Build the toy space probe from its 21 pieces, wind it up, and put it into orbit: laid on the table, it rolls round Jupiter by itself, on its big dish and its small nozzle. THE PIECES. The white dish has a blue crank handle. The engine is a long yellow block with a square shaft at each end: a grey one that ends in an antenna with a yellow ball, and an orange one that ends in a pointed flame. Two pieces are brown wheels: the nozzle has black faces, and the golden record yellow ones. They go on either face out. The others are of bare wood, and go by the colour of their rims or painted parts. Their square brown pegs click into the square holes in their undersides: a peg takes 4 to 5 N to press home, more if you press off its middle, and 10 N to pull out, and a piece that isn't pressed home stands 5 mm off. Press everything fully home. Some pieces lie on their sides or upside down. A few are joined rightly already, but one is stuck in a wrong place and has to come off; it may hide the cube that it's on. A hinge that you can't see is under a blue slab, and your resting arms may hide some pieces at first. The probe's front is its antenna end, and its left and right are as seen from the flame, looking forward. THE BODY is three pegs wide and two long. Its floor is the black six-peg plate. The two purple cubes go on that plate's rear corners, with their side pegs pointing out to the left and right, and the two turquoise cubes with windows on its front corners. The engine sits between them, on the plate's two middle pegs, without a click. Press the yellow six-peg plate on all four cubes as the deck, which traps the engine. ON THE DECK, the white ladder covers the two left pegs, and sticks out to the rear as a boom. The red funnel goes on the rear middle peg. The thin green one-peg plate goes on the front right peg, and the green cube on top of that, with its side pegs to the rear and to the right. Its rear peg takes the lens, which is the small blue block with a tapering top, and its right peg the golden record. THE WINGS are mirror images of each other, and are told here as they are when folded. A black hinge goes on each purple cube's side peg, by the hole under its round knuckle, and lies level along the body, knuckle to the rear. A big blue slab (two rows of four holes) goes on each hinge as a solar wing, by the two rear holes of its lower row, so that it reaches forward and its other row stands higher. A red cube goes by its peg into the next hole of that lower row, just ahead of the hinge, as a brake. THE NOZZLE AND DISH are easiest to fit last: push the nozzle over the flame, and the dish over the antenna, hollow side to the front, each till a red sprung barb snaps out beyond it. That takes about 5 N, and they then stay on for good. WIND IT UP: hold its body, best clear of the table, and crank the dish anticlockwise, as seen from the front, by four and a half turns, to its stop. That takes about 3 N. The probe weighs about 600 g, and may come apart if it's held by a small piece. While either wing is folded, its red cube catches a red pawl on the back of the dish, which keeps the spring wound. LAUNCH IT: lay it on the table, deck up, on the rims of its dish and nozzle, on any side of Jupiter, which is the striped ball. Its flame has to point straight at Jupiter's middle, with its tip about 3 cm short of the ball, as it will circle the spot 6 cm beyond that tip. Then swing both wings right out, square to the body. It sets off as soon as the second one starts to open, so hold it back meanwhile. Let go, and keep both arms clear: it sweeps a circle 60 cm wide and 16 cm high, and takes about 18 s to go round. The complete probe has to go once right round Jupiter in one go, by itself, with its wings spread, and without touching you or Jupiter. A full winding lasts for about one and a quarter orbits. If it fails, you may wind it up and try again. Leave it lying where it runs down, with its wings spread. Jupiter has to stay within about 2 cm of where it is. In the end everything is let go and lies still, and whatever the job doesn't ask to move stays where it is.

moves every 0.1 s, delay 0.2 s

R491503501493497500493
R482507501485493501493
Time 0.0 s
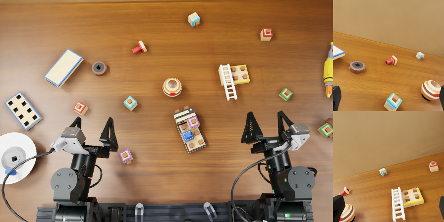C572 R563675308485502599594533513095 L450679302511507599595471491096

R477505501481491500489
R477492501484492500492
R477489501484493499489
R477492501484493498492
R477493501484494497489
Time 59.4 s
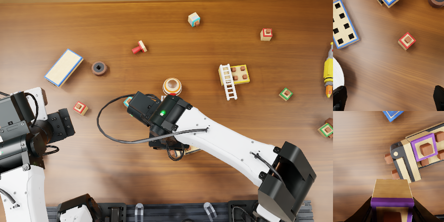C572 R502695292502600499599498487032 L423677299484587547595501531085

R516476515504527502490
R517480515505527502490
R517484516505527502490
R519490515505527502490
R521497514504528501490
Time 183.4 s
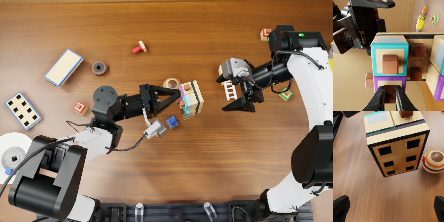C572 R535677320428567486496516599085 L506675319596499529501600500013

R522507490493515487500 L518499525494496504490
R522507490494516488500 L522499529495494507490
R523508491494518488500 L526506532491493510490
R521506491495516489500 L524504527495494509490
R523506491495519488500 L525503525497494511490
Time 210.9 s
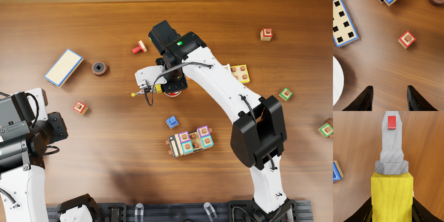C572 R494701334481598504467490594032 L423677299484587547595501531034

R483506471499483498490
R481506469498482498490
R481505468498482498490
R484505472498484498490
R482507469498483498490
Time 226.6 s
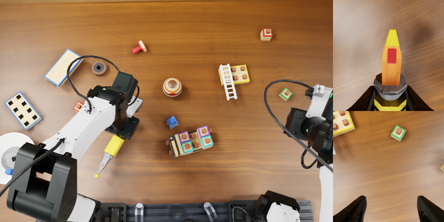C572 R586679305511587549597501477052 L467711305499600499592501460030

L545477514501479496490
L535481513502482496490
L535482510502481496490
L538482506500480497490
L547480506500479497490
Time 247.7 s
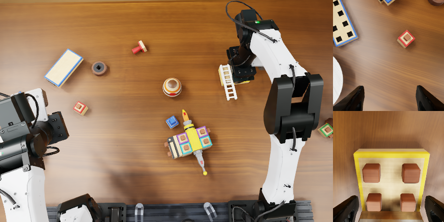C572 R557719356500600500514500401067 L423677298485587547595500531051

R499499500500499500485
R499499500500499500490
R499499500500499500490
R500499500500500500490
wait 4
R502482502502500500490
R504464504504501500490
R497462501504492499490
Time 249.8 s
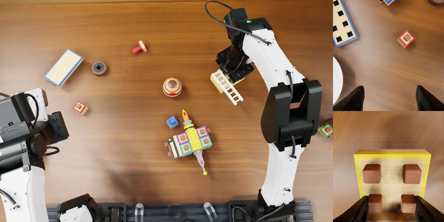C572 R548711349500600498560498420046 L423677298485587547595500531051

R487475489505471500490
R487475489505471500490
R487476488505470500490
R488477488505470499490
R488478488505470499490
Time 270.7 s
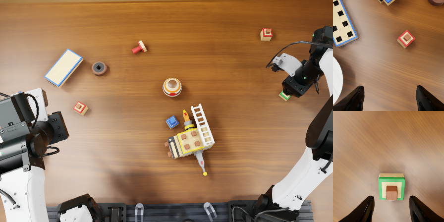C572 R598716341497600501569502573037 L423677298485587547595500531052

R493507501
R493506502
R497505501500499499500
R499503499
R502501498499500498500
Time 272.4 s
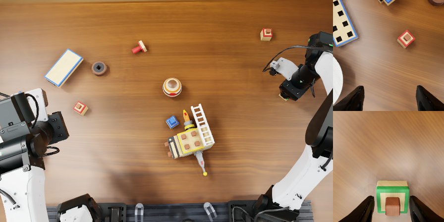C572 R599720340499600500570501572037 L423677298485587547595500531052

R500499501500500500470
R500499501500500500487
R500500501500500500494
R500500501500500500494
R500500501500500500494
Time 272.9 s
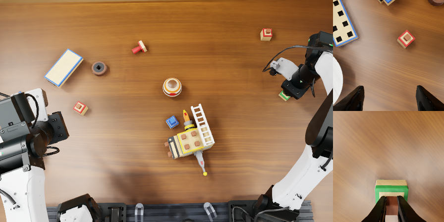C572 R599720340499600500570501572013 L423677298485587547595500531052

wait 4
R497483504502499501490
R495466507504499501490
R481457510505501501490
R468451514507503500490
R457454510507504500490
R455458508508506500490
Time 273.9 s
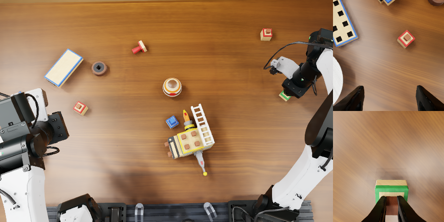C572 R594715339498600495569505572013 L423677298485587547595500531052

R457463503507508501490
R470471501506508502490
R469473499505509502490
R465473495504509502490
R459471494504509502490
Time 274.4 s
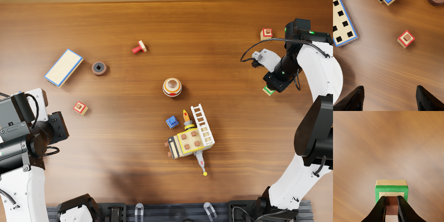C572 R580707340499600497573503568013 L423677298485587547595500531052

R456470492505509502490
R457472490505510502490
R458474487504510502490
R458477482503511503490
R459479480502511503490
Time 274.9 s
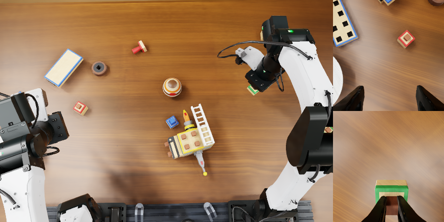C572 R563701337499600499577502563013 L423677298485587547595500531052

R461479479502511503490
R461480476502511503490
R461481473502511503490
R461481471502511504490
R473483479502509504490
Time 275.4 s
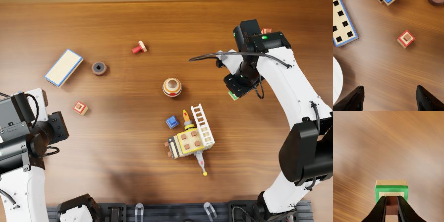C572 R548697330499600498583502556013 L423677298485587547595500531052

R474485477501509504490
R472487472501509504490
R466487466501509504490
R475486474501508504490
R477488473501509504490
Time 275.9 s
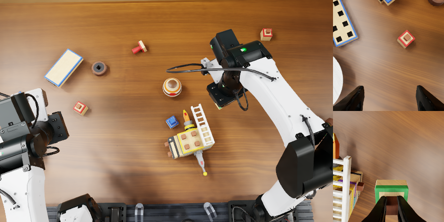C572 R536694321499600498587502550013 L423677298485587547595500531052

R476490468501509504490
R471491462500509504490
R479490471501508504490
R481492471501509504490
R481494466500510504490
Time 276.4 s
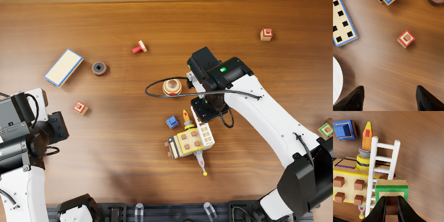C572 R526693309499600498590502544013 L423677298485587547595500531052

R478494462500510504490
R482493471501509505490
R486495476501509505490
R488497478501508504490
R488497477501506504490
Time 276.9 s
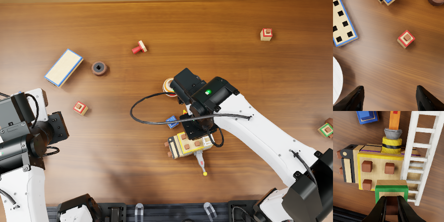C572 R520694298499600497593502536013 L423677298485587547595500531052

R489496480501506504490
R492495483502505504490
R494495488502504504490
R496497493502503504490
R496499496502502503490
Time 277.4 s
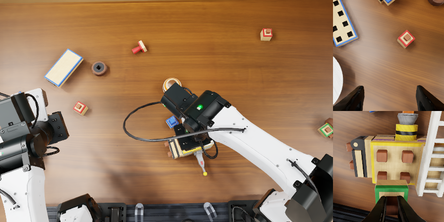C572 R517695292499600496595502532013 L423677298485587547595500531052

R496501497502501502490
R496502497
R497504497
R499504497
R499502496
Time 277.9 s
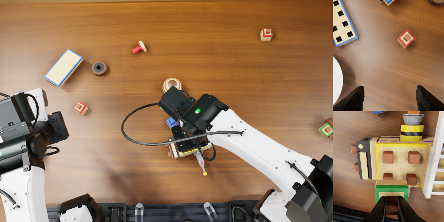C572 R515696292497600498595503531013 L423677298485587547595500531052

R499501496
R500501497
R500501497
R500501497
R500500497
R499499498
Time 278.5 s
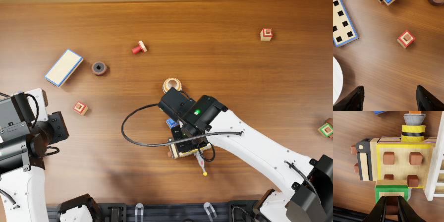C572 R515697292498600498595503531013 L423677298485587547595500531052

R500498499
R500497500
R500497500
R499496500
R499497500
hold
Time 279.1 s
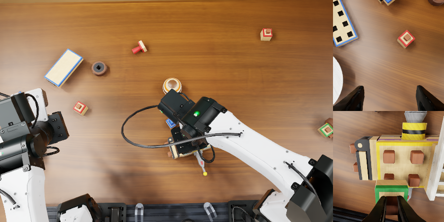C572 R515698291498600498595503530013 L423677298485587547595500531052

hold
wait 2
R499501500501499499490
R499504500
R499506501501499498490
R501508501501500496490
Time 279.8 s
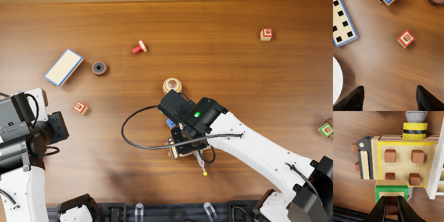C572 R514697291497600499595504531013 L423677298485587547595500531052

R501509501501500495490
R502510502501500495490
R503511502501500495490
R503512502500500495490
R503511501500500495490
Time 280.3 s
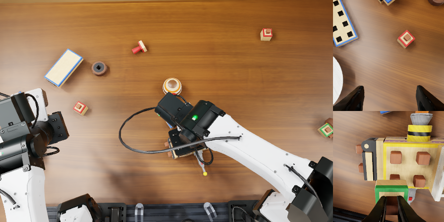C572 R513698291497600501595503532013 L423677298485587547595500531052

R504510502499500495490
R504510502499500495490
R504509502499501496490
R504509502499500496490
R503507501499500497490
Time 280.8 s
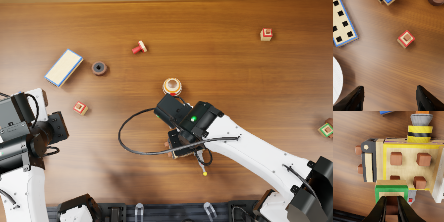C572 R513699291498600501595501532013 L423677298485587547595500531052

R503504501
R502502501
hold
hold
R502501502500501499490
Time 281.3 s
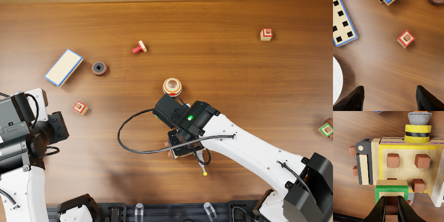C572 R514700291501600501595499532013 L423677298485587547595500531052

R504500504500502500490
R504500504
R502500502
R499499500
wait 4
R498499499500499500490
R496499497500498500490
R497499498
R498499499
hold
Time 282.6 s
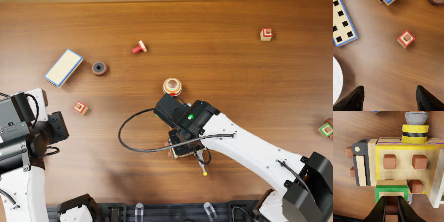C572 R514701291502600500595498531013 L423677298485587547595500531052

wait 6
R499498501
R499498501
R499498501
R499498502
R499498502
R499498502
R499500501
R500502501500501500490
R501504500
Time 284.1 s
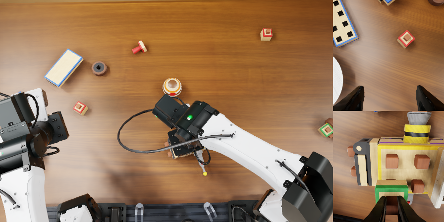C572 R514701291502600500595498532013 L423677298485587547595500531052

R501505500499501498490
R500505501
R498504502500501500490
R498503502
R497502502
R499502501
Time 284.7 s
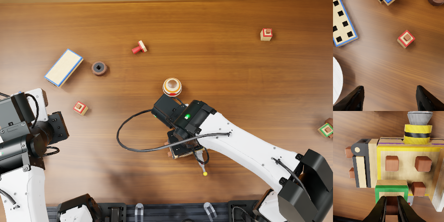C572 R514702291503600499595497532013 L423677298485587547595500531052

R500502500
hold
hold
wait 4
R501501499
R502501498
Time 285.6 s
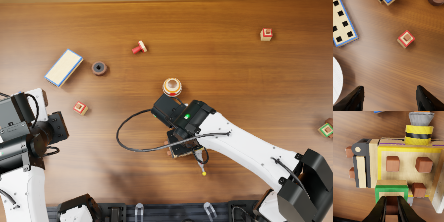C572 R513702292502600500595498532013 L423677298485587547595500531052

R502501499
R502500499
R502500499
hold
R501500498
R502504498499501499490
R503509498
R505512497498502498490
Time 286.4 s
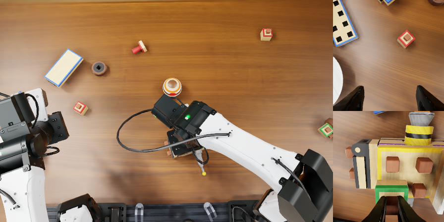C572 R513703292502600500595498532013 L423677298485587547595500531052

R506515495497501497490
R507517494496501496490
R508518493495500495490
R507516493495500495490
R507515493495499495490
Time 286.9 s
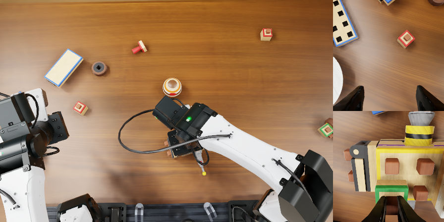C572 R514704291501600501595499530013 L423677298485587547595500531052

R507515493495499495490
R507515493495499495490
R505511495496499496490
R502507497497499497490
R500503499499499499490
R498499501500499500490
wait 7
R499500501
R499500501
R499499501
R498499501
R498499502
R498500502
R499499501
hold
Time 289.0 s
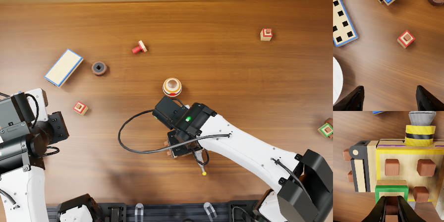C572 R514704291501600501595499531013 L423677298485587547595500531052

R499500501500501500524
R499499501500501500524
R500500500500501500516
hold
hold
hold
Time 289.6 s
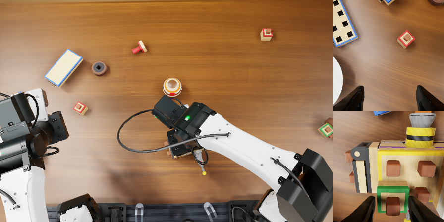C572 R513704292501600501595499531035 L423677298485587547595500531052

R499486499501500501500 L504496514500507500500
R497472499502499502500 L507493528500514500500
R495471501503499504500 L506490529501514500500
R500469507503501507500 L510488534502517500500
R509467509502502508500 L513486538502520499500
R509469510501502508500 L512487538503519499500
R517474516504503508500 L513491537503520499500
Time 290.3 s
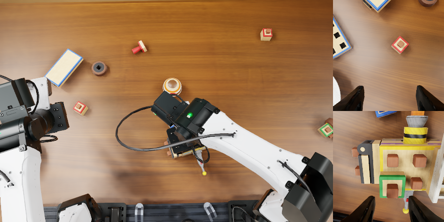C572 R514696292500600501596500530035 L424676308492589546599500517052

R525482519505504508500 L516491537503520499500
R533486520506505507500 L517491540503521498500
R537489517506505505500 L517494540504521498500
R538494514506504504500 L518495540504521498500
R539495513506505503500 L519496540504521498500
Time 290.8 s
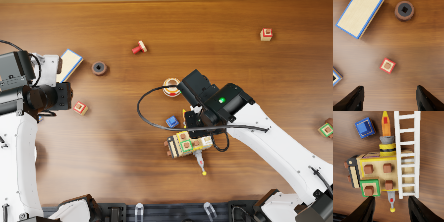C572 R524688302492599509598506519035 L428676323504589546600499494052

R527498506504502502500 L515495529504516498500
R528498504505502501500 L516497528504515498500
R533498505506503501500 L518498531504517498500
R542496507507506501500 L521501538505519497500
R529497503505503501500 L516501528504515498500
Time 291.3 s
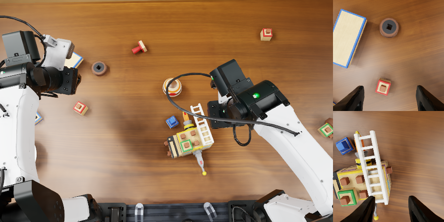C572 R538685308490598517599508511035 L432677334514588546597498475052

R529499500505502500500 L518502527504515498500
R534500499506503499500 L520501531505517497500
R542499500507506499500 L523505537505519497500
R528499499505503499500 L519505526504515497500
R528500496505503498500 L520506526505516497500
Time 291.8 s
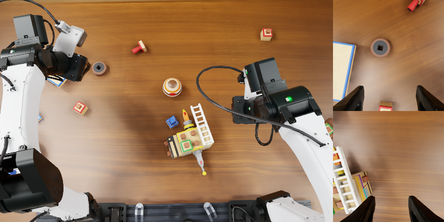C572 R553682312492596528600508501035 L438680346524587544591497458052

R533500494506504498500 L522505530506517497500
R542498493508506498500 L526510535506519496500
R542497491509506497500 L530516533505520496500
R541499488509506496500 L531518532505521495500
R539500486508505495500 L531517532506521495500
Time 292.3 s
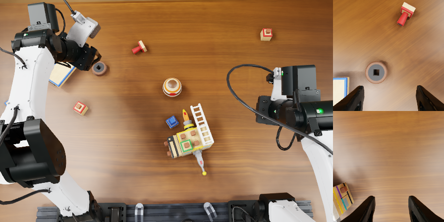C572 R568679312498592538599506489035 L444687357533585541581497442052

R534500486507504495500 L531518531507521495500
R529501486505503495500 L532520529508521495500
R526503486505503496500 L534521528508521495500
R515505490503501497500 L526513518506515495500
R505506493 L525514516505514495500
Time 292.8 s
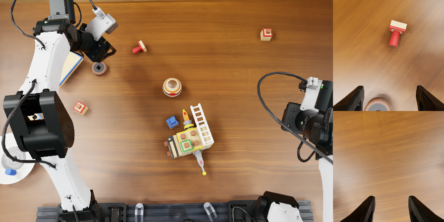C572 R584676308510587548597501478035 L454697369545581537565498424052

R499507497500497500500 L524513516506514495500
R498507497 L525516517506514495500
R498507497 L525518513504513495500
R498507497 L521513510504511495500
R498505498 L518508509504508496500
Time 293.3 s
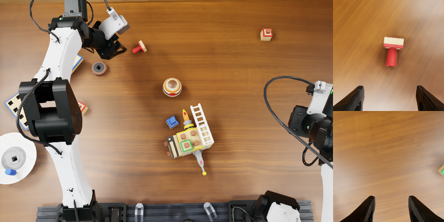C572 R586677307511586549598500478035 L461704374552579533553500416052

R499503499 L516505508503506496500
L515505508502504497500
L514507507502504497500
L513508506502503497500
L512508505501503497500
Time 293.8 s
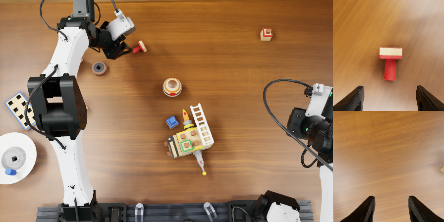C572 R586678306510587549598500479035 L465707376555577532549501413052

L512509504500503497500
L511509503499502497500
L510506503500502497500
L508502503501502497500
L507501503500502497500
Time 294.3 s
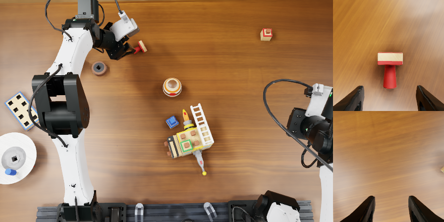C572 R586678306510586549598500479035 L466710377555577532548502412052

L507501502500502497500
L507501502500502497500
L506502500499502497500
L505501500
L503500500
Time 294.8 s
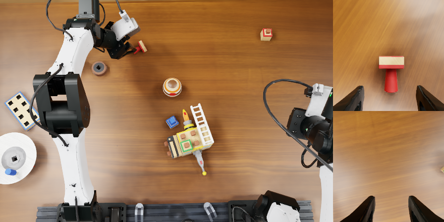C572 R586678306510587549598500479035 L467710378557576532547502412052

hold
hold
hold
hold
hold
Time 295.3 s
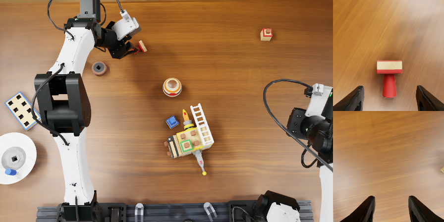C572 R586678306510587549598500479035 L468710378558575531546500411052

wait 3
L504507503
L509514505500499500500
L508513504
L508514503
L506514504
L504514504499497501500
L504513504499497501500
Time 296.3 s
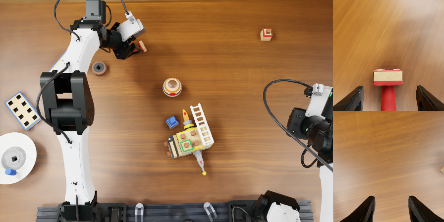C572 R586678306510587549598500479035 L472714380559575531545501411052

L503510504499497501500
L501510503499497501500
L500510503499496502500
L500509504499497502500
L501510503498497502500
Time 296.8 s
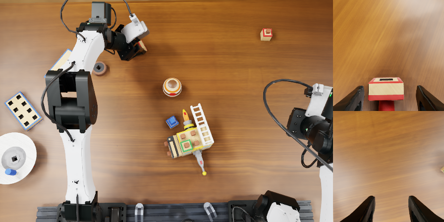C572 R586678306510586549598500479035 L475717381559574531545501411052

L500510503499497502500
L498507502499497502500
L497503502500497501500
L496503502499497501500
L496503501499497501500
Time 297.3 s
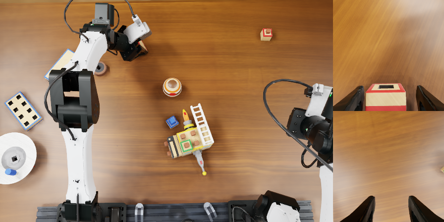C572 R586678306510586549598500479035 L476719382559575531545501411052

L496503501499497502500
L496503500499497502500
L497503500
L498502499
L499502498
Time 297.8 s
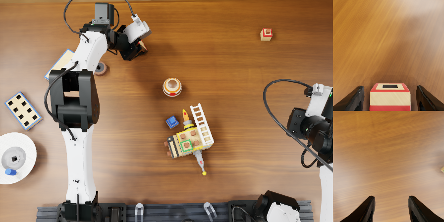C572 R586678306510586549598500479035 L475720382557575532547501412052

L500501498
L500501497
L500501498
hold
L501498500
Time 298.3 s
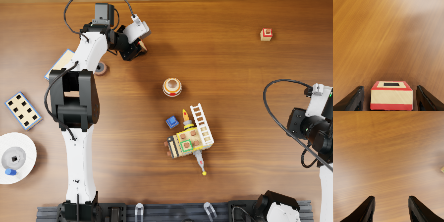C572 R586678306510586549598500479035 L475721382557576532548501412052

L501498500
L500498500
L500498500
L500498500
L500498500500501499469
L500498500500501499469
L500498500501501499485
L501498500501501499490
